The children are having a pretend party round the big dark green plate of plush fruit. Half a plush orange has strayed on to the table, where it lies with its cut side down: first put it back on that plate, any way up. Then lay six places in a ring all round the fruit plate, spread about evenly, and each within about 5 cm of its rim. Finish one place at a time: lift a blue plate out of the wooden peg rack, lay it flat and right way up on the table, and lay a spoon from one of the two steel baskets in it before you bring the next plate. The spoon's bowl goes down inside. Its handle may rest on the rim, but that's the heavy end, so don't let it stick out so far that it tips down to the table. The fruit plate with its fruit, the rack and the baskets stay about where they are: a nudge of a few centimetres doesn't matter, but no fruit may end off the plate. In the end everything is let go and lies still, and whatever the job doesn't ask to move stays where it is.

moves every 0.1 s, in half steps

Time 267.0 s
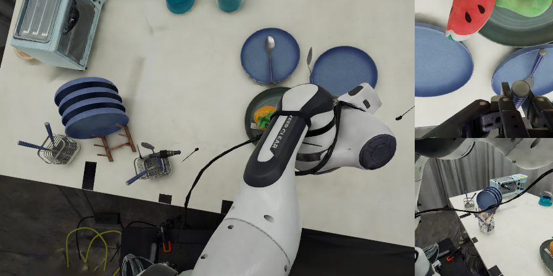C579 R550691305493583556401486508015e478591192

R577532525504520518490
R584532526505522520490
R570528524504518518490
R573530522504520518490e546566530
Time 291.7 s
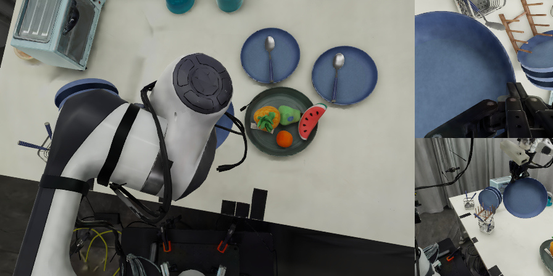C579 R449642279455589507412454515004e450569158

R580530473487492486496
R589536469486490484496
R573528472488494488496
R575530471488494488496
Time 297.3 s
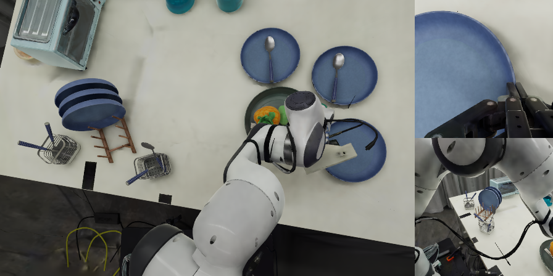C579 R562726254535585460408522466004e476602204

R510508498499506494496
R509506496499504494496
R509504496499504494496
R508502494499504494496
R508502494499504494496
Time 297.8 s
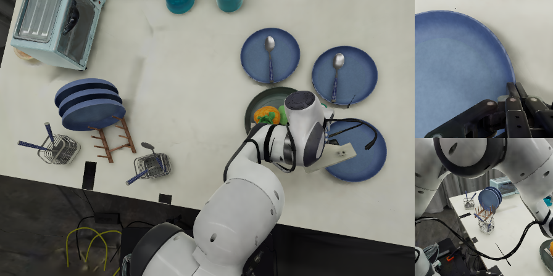C579 R563726254535585460408522466004e476603205

R509502496499504494496
R509502496500504496496
R505500498
R504498500
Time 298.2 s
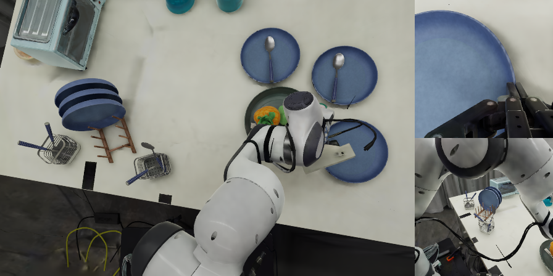C579 R563727254536584459408524468004e476603205

R504498498
R504498498
hold
hold
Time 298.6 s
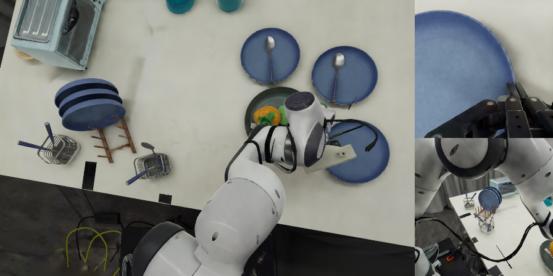C579 R564726253537584459408525468004e477603205

hold
R496500502
R496500502
R496500502
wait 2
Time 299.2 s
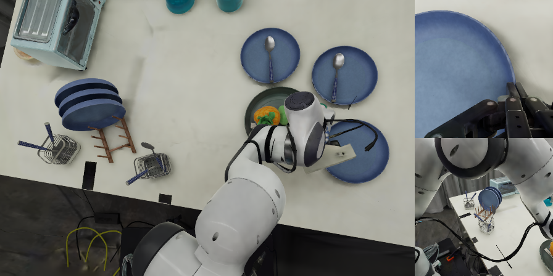C579 R564727253536584460408524468004e477603205

hold
hold
R500498500500500500519
R500498500500500500519
R498498501500500500517
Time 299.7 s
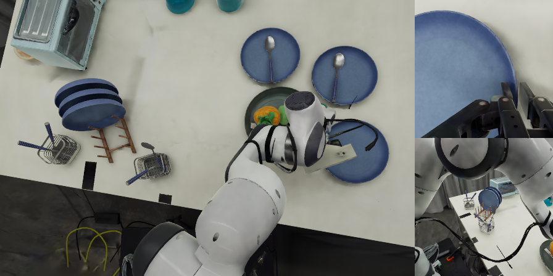C579 R564726254537584460408525468020e477603205

R497500499500500500507
R497500497
R497500497
R497500497
R497500497
R497500497
R497500497
R497500497
R484474509
R473448523
R446412526501508502540
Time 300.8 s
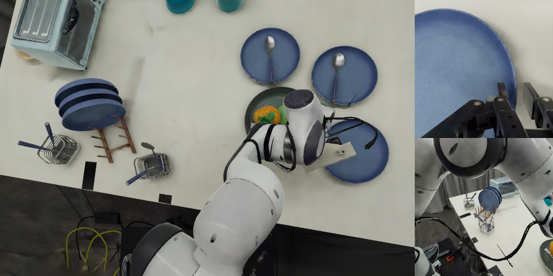C579 R563724255537584460409525468025e476602204

R421386524501514502540
R407392509504524505540
R401412489507530506540
R402436472508534507534
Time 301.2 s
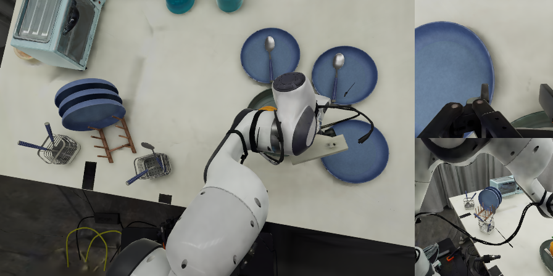C579 R552708259533585458406525477061e470594200

R423462464505528506524
R422468463505528506515
R415468466505528506505
R402464467508530507500
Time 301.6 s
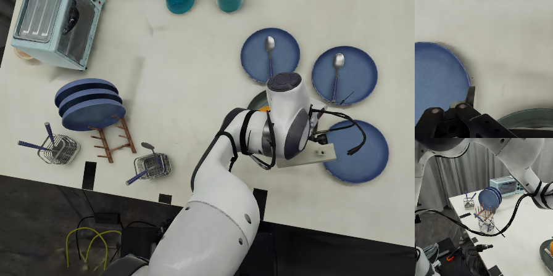C579 R542703255526586456403524490080e467589195

R416468474505524506500
R412464476507524506500
R408464475507526506500
R399462475508528507500
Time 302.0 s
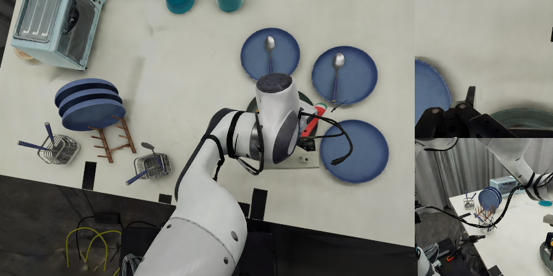C579 R531699252520588456403523502080e463584190

R414468479505522506500
R411468483505520506500
R408470484505520506500
R397468485505522506500
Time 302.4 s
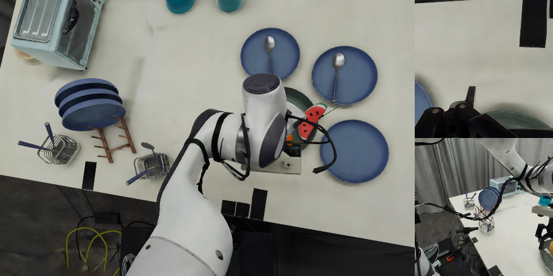C579 R519694251515589457403522511080e460580185

R413474486505518506500
R410472490504518505500
R406474491504518505500
R399472495502518505500
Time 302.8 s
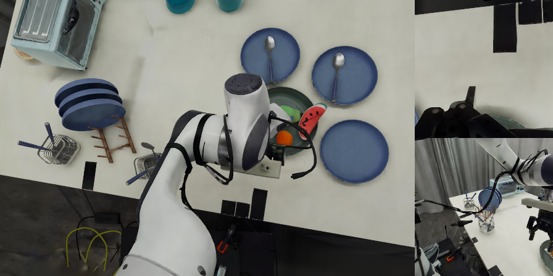C579 R507691251511590457404521519080e457577181

R414478495502514505500
R413478497502514505500
R410478499502514505500
R400476501502516505500
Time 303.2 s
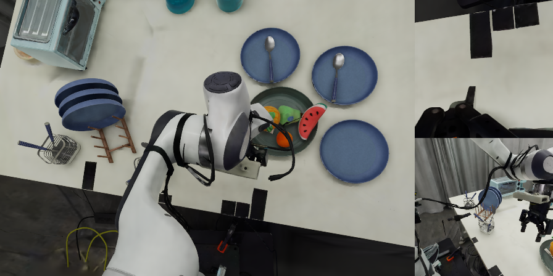C579 R495688252508590458405520524080e455575178

R415480501502512505500
R413480502502512505500
R410478501502514505500
R402478500502516505500
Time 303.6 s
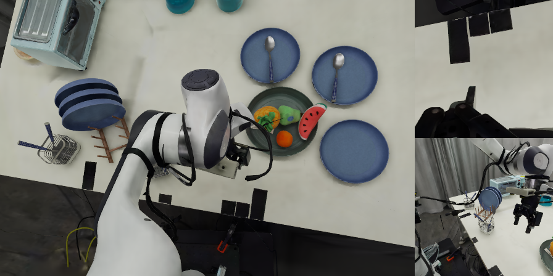C579 R483685253505591459406518529080e452574175

R417480500502514505500
R414480499502514505500
R410480499502516505500
R401478498502518505500
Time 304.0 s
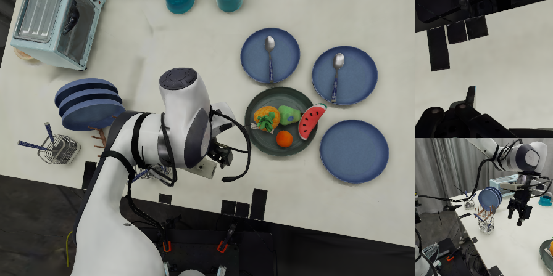C579 R472683254502592460408517534080e451573173

R418480497502514505500
R415480496502514505500
R411480496502516505500
R402478496502520505500
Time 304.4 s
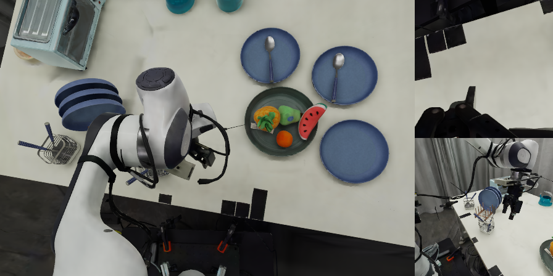C579 R460681255499592462410516540080e449572171

R417480496501516506500
R414480495501516506500
R412480495501518506500
R402480496502522505500
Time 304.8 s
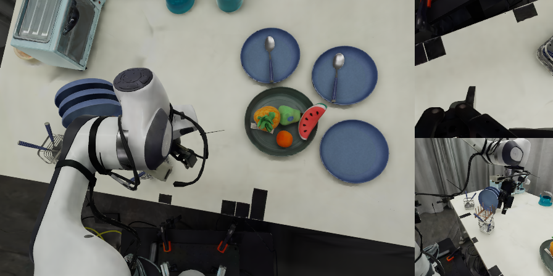C579 R448679256496593463413514546080e447572169

R419482495502518505500
R418482493502518505500
R422482493503518507500
R424484497503518507500
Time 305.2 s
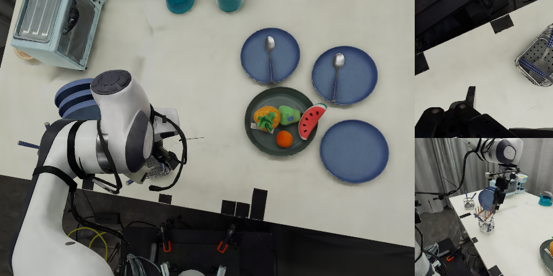C579 R436677256492593465416513553080e446571168

R431486498502516505500
R441490500502514505500
R450492501504514505500
R457494502504512505500
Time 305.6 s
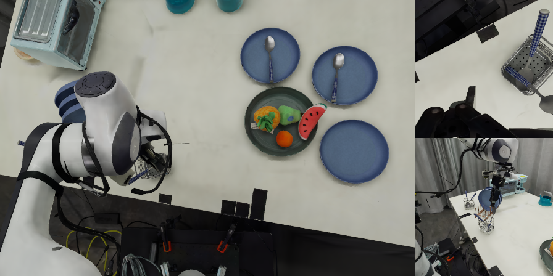C579 R429675256490593466419513557080e445571166

R463494501504510505500
R465494500502510505500
R467494499502510505500
R468494501502510505500
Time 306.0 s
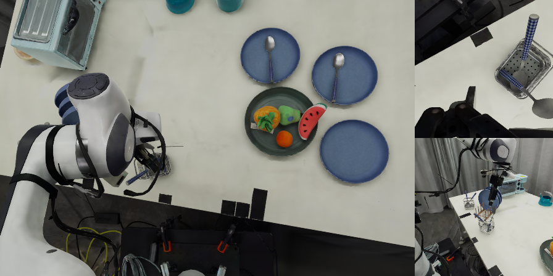C579 R425675256489594466420512559080e444570166

R468496501502508505500
R472496501502508505500
R478496501502506505500
R483498501502506505500
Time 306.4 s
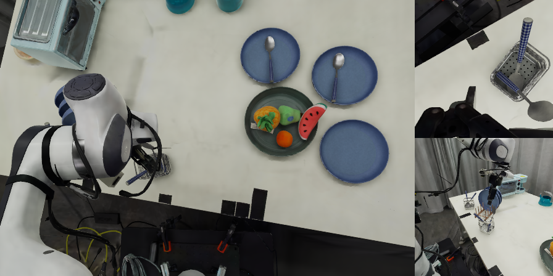C579 R424674256489594467421512560080e444570166

R485498500502506505500
R485498500502506505500
R487498499502504505500
R489498500
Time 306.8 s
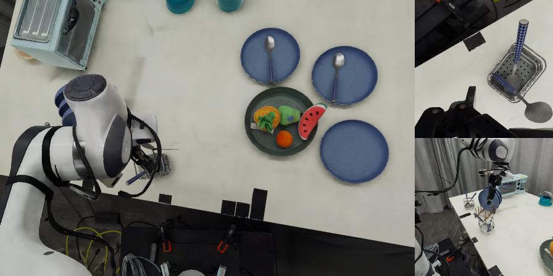C579 R422674256487594467422510562080e444570165

R494498501
hold
hold
hold
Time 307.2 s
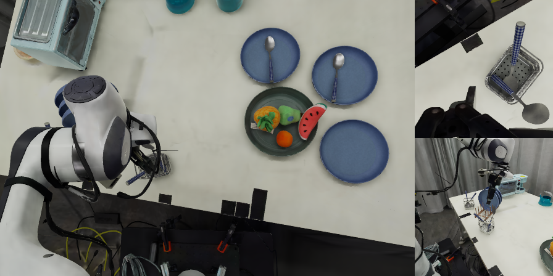C579 R422674256486594468422509562080e444570165

hold
hold
hold
hold
R483518486500502500466
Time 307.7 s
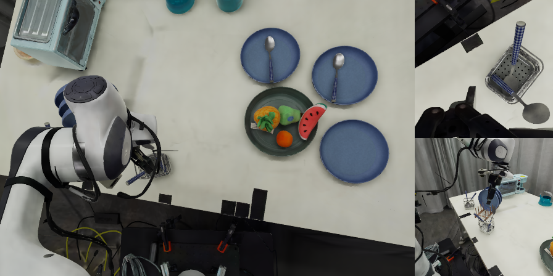C579 R421674256485594468422509562079e444570165

R464538472501502502466
R465536472500502500470
R457544462502502499480
R453546458503504501491
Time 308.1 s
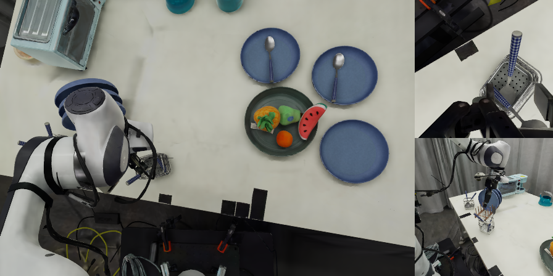C579 R416680252484594468423508563046e444570164

R446552452503504501500
R457542458
R463546462502504499500
R470548467
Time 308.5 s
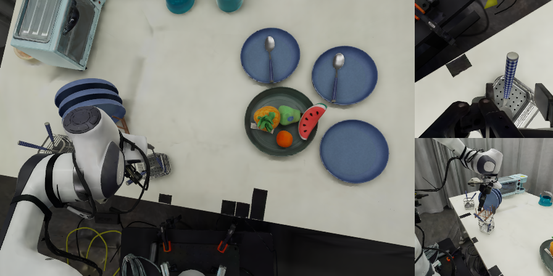C579 R409688246483594469424507564047e443570162

R474550470
R477546473
R481538478
R484532483
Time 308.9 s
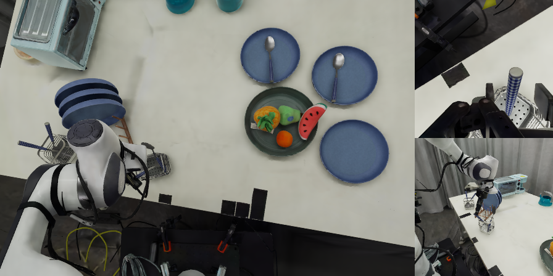C579 R406695242483594470424507565047e442570162

R489528490
R490526493
R491524495
R489524496
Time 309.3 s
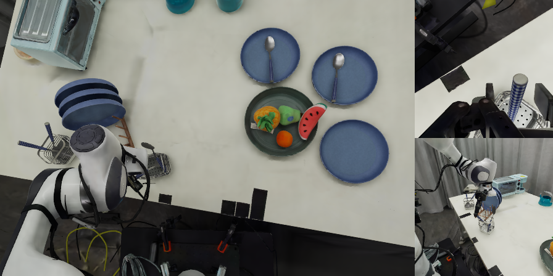C579 R405698240483594471425507565047e442570162

R488526497
R488526497
R491520500500500500483
R492514501500500500483
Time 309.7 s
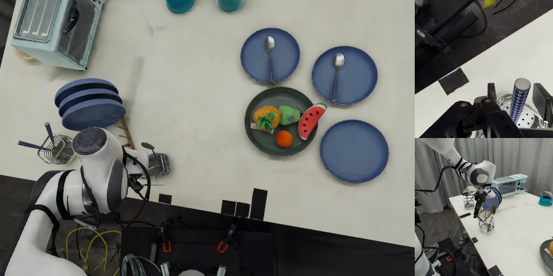C579 R405700240483594471425507566038e441570163

R493510503498500501486
R493506503
R493506503
R493506503
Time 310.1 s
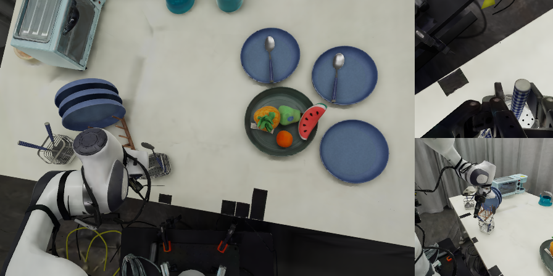C579 R405701239483594471425507566030e441570163

R495506502
R495504504
R499502507
R500498509
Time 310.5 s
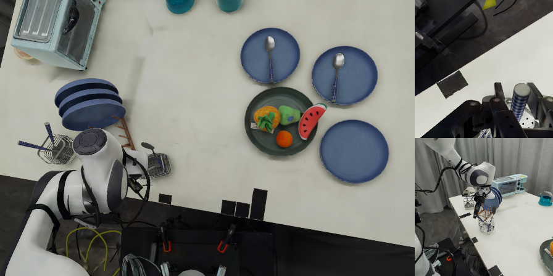C579 R404702239483594470425507565030e441570164

R501496508
R500496504501500502471
R500498500500500500471
R499498498500498500474
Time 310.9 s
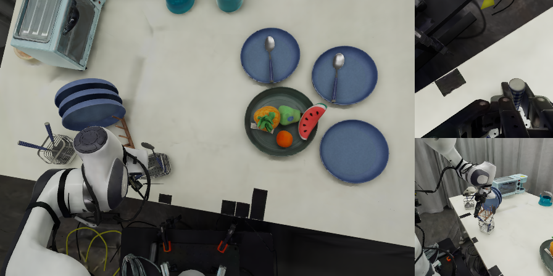C579 R404701240482594471425507566015e441570165

R501500497500498500485
R501500497500498500485
R501500497500498500485
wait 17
R489478485
R477458473
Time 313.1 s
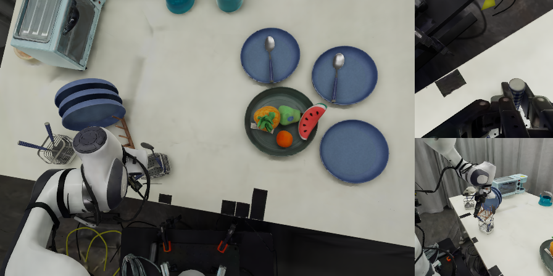C579 R403701240483594470424507565015e441570164

R467430466
R461406463
R468382468502506499490
R474366477504506500490
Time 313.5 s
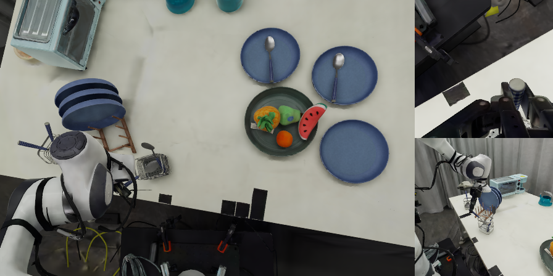C579 R399690234484593468423508563015e442569155

R485358487504508500490
R490354493504508500490
R522388501505510496490
R554424509506512493490
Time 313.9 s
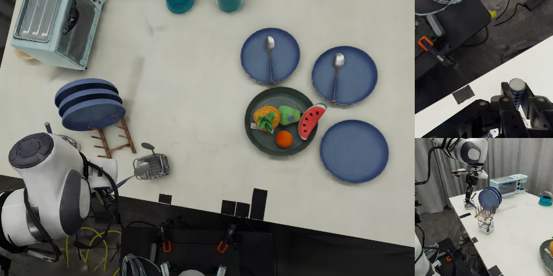C579 R399671232484594471423506564015e444568144

R580456512506514493490
R592482516506514493490
R597496516506514493490
R600504512506512493490
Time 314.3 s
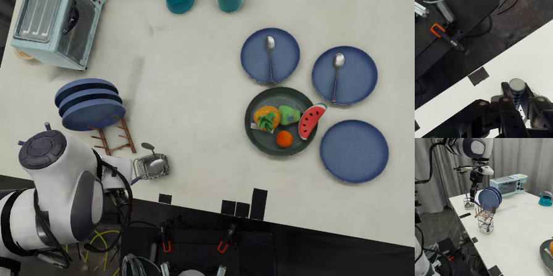C579 R412668235486595473427508568015e445568140

R576504508506508495490
R575504506506506495490
R578504509508506494490
R588506511510508493490
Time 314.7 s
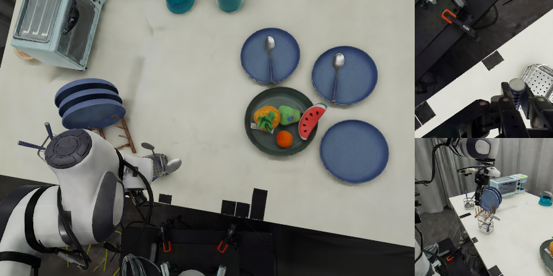C579 R425669236488596474430510571015e446568139

R573504511511506495490
R576508514511508495490
R580510517513508494490
R590512519512508492490
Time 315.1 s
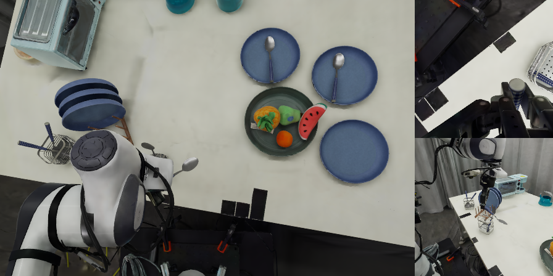C579 R437670237491597477433511574015e446568138

R573510516511506495490
R575510517513506494490
R578512518513506494490
R590516519514508492490
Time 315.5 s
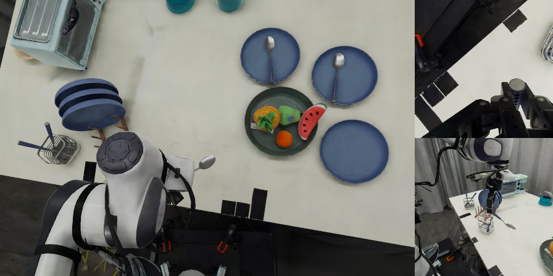C579 R448672238493598480436511576015e447568138

R573512516513506494490
R574516517512506492490
R577518520512506492490
R588522524512508492490
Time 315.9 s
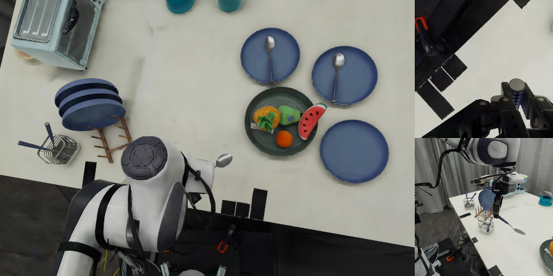C579 R460674240496599484440511579015e447568138

R573520522510506493490
R576524523510508493490
R579526526509508491490
R589530528511508491490
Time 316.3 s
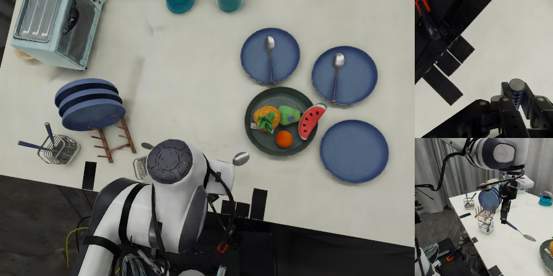C579 R472677241499599487444510582015e447568140

R572526525510506493490
R575528526510506493490
R580530528509508491490
R589532528510508489490
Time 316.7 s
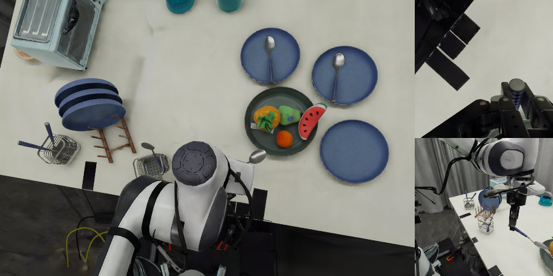C579 R483681243503599490447510585015e449567144

R575526526509506491490
R578528527509506491490
R581528529511508491490
R593528531511508491490
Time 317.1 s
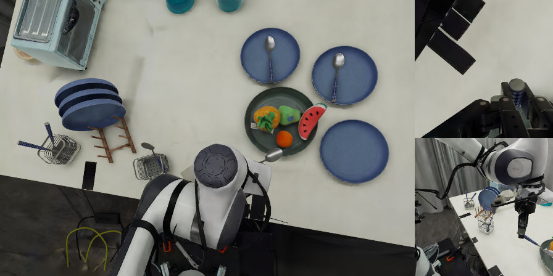C579 R494685245506600493451509587015e450568148

R578524528509508491490
R581522529509508491490
R586522536509506490490
R598524537510508489490
